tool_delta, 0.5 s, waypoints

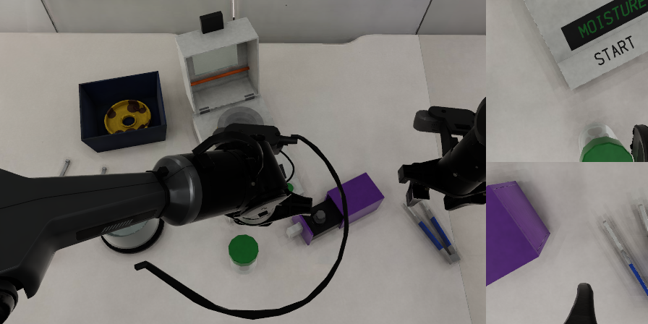R 283 631 286, -8 100 0, 99 8 -7, 53. L 15 589 251, 4 96 26, 99 -2 -10, 0. Camera 713, 0 87 49, 100 0 0

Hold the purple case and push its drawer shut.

R508473488504489536514 L471538544504497493500
